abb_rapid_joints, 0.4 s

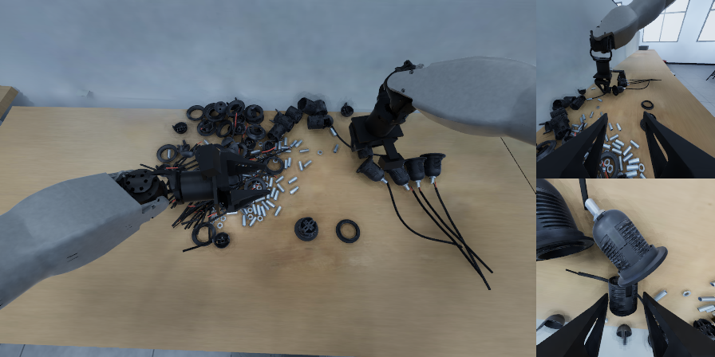R joints -57 -27 95 65 64 46 39, 611 -94 30, 6 2 -100, -25 97 0, 51. L joints 13 56 -56 -88 44 -29 42, 439 153 151, 23 -97 -11, -97 -23 -1, 54. Torso joints -171. Base. Head 0 62. Camera 247 122 573, 42 4 -91, 8 -100 -1
T_ROB_R: MoveAbsJ [-57.2,-26.6,94.7,64.7,64.0,45.6,39.2], vmax, fine, tool0;
T_ROB_R: g_MoveTo 51.1;
T_ROB_L: MoveAbsJ [13.1,55.8,-55.6,-88.4,44.4,-29.0,41.5], vmax, fine, tool0;
T_ROB_L: g_MoveTo 53.6;
Set_torso [-171.5];
Set_base [0.0,0.0,0.0];
Set_head [0.0,62.4];

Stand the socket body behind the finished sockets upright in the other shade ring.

T_ROB_R: MoveAbsJ [-57.2,-26.9,94.6,64.7,64.1,45.7,39.3], vmax, fine, tool0;
T_ROB_R: g_MoveTo 50.1;
Set_base [-0.1,0.0,0.0];
Set_head [0.0,62.5];
